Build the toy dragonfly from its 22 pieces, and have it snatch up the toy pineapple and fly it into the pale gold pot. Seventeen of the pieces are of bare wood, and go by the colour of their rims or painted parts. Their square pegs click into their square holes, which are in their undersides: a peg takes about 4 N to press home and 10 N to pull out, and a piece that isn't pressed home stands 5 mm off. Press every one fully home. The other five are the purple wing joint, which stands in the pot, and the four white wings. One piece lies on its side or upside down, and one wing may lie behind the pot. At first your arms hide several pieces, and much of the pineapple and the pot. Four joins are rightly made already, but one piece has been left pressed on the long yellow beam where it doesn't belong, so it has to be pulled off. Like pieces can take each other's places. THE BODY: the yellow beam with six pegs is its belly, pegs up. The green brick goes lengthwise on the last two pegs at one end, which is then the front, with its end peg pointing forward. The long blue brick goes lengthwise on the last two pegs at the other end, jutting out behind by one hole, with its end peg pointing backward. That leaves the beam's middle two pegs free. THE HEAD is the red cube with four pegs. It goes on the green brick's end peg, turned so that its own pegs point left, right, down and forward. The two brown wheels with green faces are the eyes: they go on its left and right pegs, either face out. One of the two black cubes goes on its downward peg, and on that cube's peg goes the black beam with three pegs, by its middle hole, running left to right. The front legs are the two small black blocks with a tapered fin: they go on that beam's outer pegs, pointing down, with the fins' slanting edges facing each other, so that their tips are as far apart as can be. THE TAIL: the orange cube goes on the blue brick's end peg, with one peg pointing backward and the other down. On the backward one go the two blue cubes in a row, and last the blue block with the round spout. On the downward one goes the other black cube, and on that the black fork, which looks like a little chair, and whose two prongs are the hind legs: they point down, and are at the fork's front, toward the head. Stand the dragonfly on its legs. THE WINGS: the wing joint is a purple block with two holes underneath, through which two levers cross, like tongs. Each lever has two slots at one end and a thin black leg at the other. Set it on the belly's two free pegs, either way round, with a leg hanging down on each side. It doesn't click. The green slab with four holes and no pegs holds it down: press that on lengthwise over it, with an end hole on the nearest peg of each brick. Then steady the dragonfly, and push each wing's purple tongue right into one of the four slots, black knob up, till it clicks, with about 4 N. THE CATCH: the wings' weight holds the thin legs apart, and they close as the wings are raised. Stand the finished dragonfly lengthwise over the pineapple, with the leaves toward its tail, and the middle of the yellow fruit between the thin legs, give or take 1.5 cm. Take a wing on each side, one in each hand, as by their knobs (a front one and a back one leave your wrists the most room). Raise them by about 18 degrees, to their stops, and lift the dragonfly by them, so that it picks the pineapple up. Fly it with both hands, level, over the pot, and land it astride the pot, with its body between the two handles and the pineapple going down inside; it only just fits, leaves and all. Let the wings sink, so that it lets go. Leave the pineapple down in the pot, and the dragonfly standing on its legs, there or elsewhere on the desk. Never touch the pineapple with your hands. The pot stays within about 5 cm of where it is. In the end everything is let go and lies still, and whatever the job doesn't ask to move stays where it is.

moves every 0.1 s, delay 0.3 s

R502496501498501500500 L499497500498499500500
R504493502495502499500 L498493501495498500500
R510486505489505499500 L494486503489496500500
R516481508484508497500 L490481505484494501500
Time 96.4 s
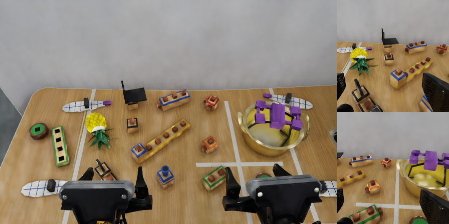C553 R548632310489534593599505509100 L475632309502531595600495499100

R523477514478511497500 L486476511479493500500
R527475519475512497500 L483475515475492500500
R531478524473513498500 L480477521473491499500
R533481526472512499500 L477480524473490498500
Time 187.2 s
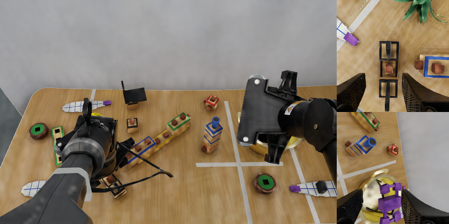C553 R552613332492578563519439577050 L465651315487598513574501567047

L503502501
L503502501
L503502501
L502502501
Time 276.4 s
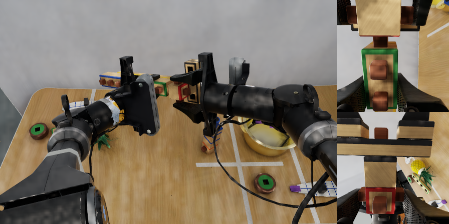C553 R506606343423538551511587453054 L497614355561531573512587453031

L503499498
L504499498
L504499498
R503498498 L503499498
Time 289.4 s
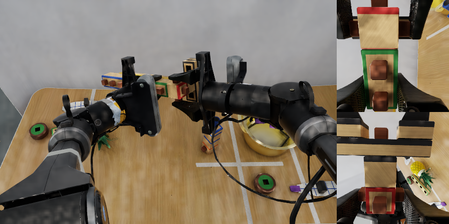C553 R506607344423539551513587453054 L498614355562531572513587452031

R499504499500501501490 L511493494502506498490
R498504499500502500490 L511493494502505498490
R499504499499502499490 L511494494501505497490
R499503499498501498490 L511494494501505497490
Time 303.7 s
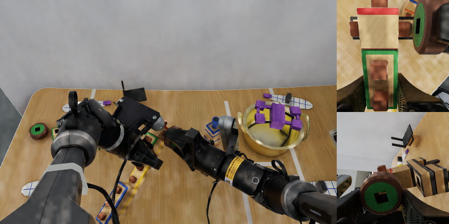C553 R504628327424523561527596498051 L491640322541589520576479438031

R498502500
R498502500
R498503500
R499504500
R499505500
R499505499
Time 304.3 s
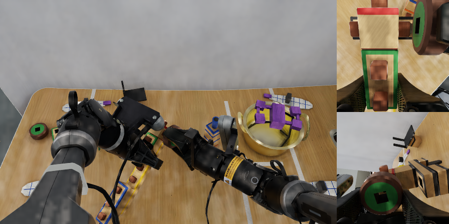C553 R504628327424522562527596499051 L491640322541589520576479438031

R499505499
R500505499
R500505499
R500504499
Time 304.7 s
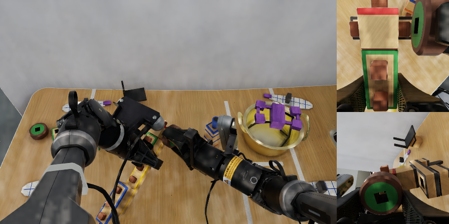C553 R503628327424521562527596500051 L491640322541589520576479438031

R500503499
R500502499
hold
hold
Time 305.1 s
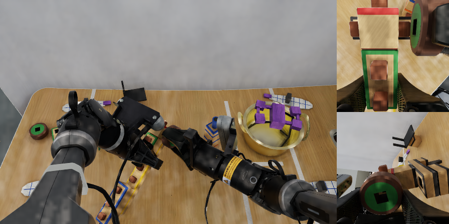C553 R503628327424522562527596499051 L491640322541589520576479438031

hold
R500501500
R500502500
hold
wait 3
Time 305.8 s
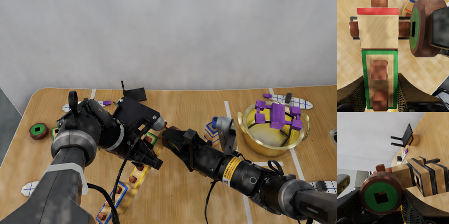C553 R503629327424523561527596498051 L491640322541589520576479438031

hold
hold
hold
hold
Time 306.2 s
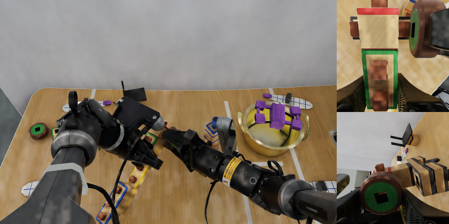C553 R503629327424523561527596498051 L491640322541589520576479438031

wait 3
R500500501
R499501502
R497501502
R497500503
R496499504
R496499505
R496498506
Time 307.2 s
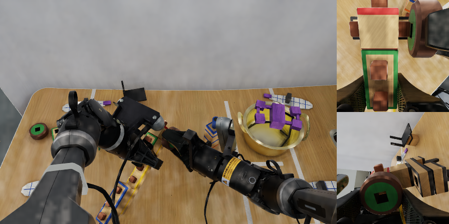C553 R503630327424523561527596497051 L491640322541589520576479438031

R497498506
R498498505
R499498504 L502500498
R499498503 L502500498
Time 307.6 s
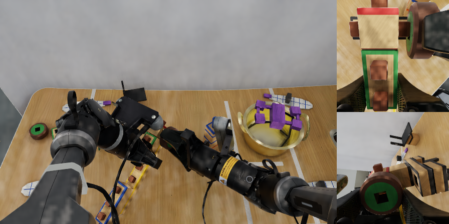C553 R502630328424523561527596497051 L491640323541589520577479439031

R499498503 L502500498
R499499503 L502500497
R499499502 L502500497
L502500497
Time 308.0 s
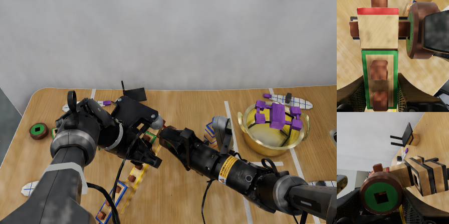C553 R502630328424522561527596497051 L490640323540589521577479440031

L502500496
L502500496
L502501496
L502501497
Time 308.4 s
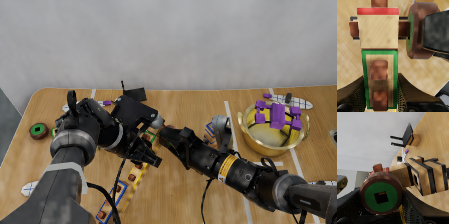C553 R501630328424523561527596498051 L490640324540589522578479440031

L502500497
R504499498 L502500497
R507498495 L502501497
R507497494 L502500497
R508496494 L501500498
R506496496
R504498497
R503499497 L497500503501497501490
R503499498 L495501505502496501490
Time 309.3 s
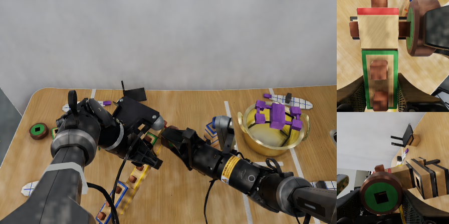C553 R503629327424523561527596498051 L491640322542589519575478438031

R503499498 L495501505502496501490
R503499498 L495500505502496501490
R503499498 L496500504501497501490
R502499499 L497500503
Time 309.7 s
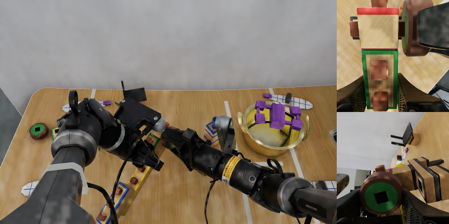C553 R503629327424523561528596498051 L492640321543589518574477437031

L498500502
R499500498 L498500502
R499501498 L499499502
R499501498 L499499502
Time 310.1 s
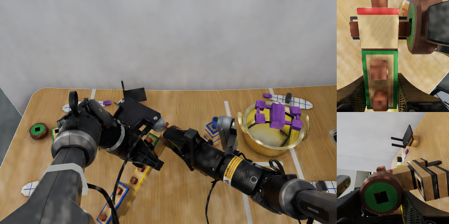C553 R504629327425523562527596498051 L492640322542589519575477438031

R499501498
hold
hold
hold
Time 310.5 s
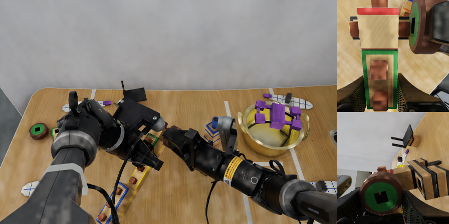C553 R504629327424522562527596498051 L492640322542589519575478438031

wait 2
R498501499
R497501500
R497501502
R497501504
R498502505
R497502507
R497502508
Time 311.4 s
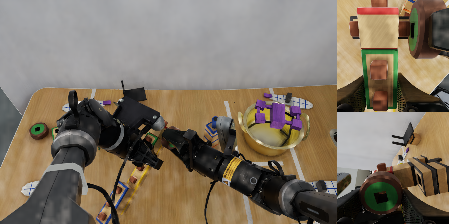C553 R503629326424522561526596498051 L491640322542589519576478438031

R498501507
R499501506
R500500505
R500500505
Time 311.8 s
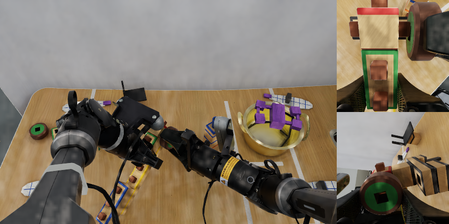C553 R502630327424522561526596498051 L491640322541589520576478439031

R500500504
R500500504
R500500504
R500500503 L501501498
R501501502 L502501497
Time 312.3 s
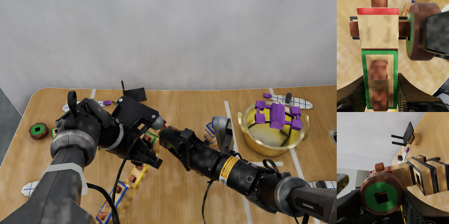C553 R502630327424522561526596498051 L491640323541589521577479439031

L502501497
L502501497
L502501497
L502501497
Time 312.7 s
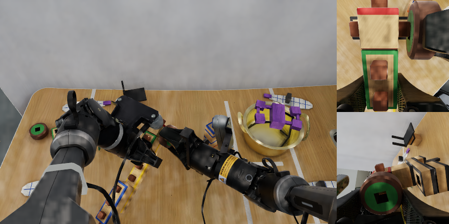C553 R501629328424522561527596498051 L491640323541589521577479440031

R503500498 L502501498
R506499495 L502501498
R507499494 L501501498
R507499492 L500501498
R505499494 L498500501
R504499495 L498500502
R503498497 L497500503501497501490
R503498497 L497500503
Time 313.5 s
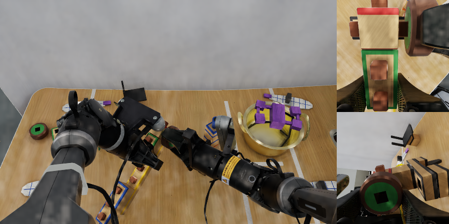C553 R503629327424523561527596498051 L492640322542589519575478437031

R502498496 L498500503
R501498496 L498499502
R500500496 L498499502
R500501496 L499499502
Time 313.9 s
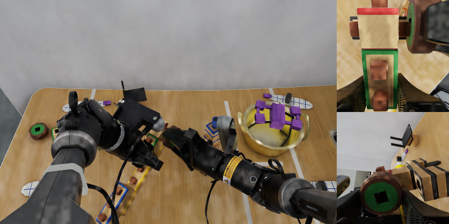C553 R504629327424523561527596498051 L492640321542589519575477438031

R500500497 L499499502
R499500499
R499499500
hold
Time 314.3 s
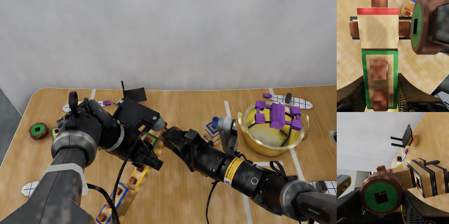C553 R504629327425523562527596498051 L491641322541589519576478439031

R498500501
R498500502
R497500503
R497500504
R497500505
R497500506
R496500506
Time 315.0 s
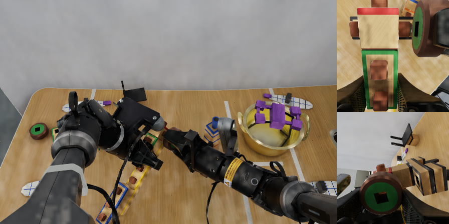C553 R504629326424523561527596498051 L491640322541589520576478439031

R496500507
R495500507
R495500508
R496500507
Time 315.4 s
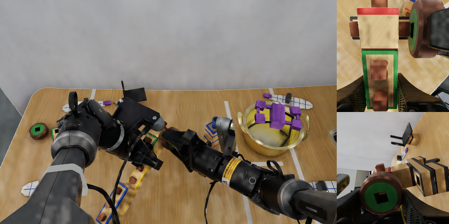C553 R503630327424523561527596498051 L491640322541589520576478439031

R498500505
R498500504
R499500504 L502499499
R499501503 L502499499
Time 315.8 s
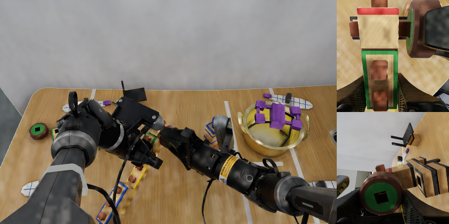C553 R502630328424522561526596498051 L491640323540589521577479440031

R499500504 L501500499
R499500503 L502500499
L501500499
hold
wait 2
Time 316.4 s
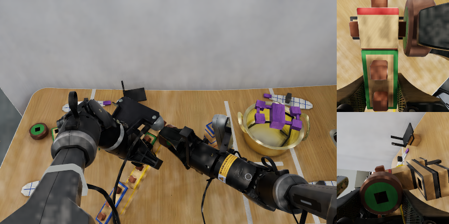C553 R501630329424523561527596498051 L491640322540589520577479439031

R499499502501500502490 L502500498
R498499503501500503490 L503500497500501499490
R497499503501500503490 L505500494499502499490
R496500503 L507500491498504498490
R496500502499499500490 L508500490497504498490
R497500501 L509500489497505498490
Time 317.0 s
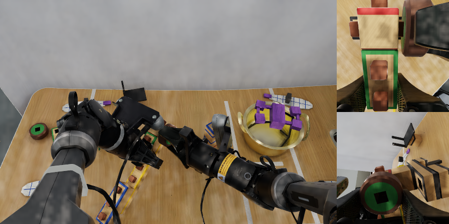C553 R501630329424521561526597499051 L491640323540589521577480440031

R499500501 L509500489497505498490
R500500501499498501490 L509500489497506498490
R499500500500498502490 L509500489497506498490
R499500500501499503490 L509500489497506498490
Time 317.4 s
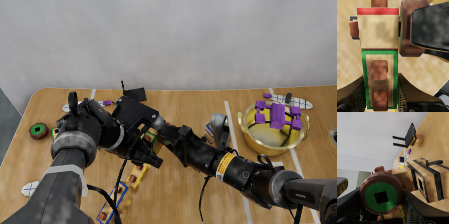C553 R500630330424521561525597499051 L491640323540589522578480441031

R499500499501501502490 L508500490497505498490
R499499499501503501490 L509500489497505497490
R499499499500503500490 L508501490497505497490
R500499499498502499490 L508501490497505498490
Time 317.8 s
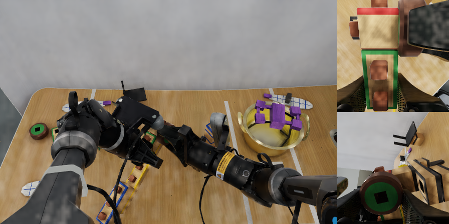C553 R500630330423520560524597500052 L491640323540589521577480440031

R500499500498500499490 L509500490497504497490
R501500501499499500490 L509501490497503497490
R501500500 L503501496499501499490
R501500499 L498501502500499500490
